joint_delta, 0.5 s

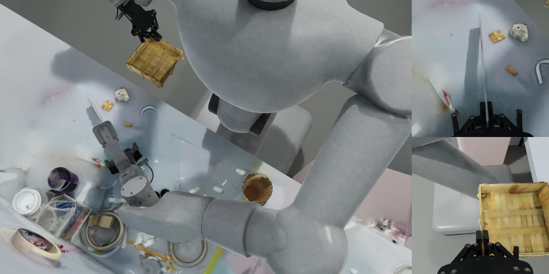R joints -86 23 42 -108 2 -52 76, -75 -313 63, 3 70 -71, 100 -4 0, 2. L joints -67 -1 113 -68 -48 8 -34, 257 -218 32, -31 -64 -71, -90 44 0, 2. Camera 356 102 952, -26 -15 -95, -50 86 0

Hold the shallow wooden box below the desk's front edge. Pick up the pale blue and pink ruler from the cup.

R500500500500500500500498 L502501499500502503500498
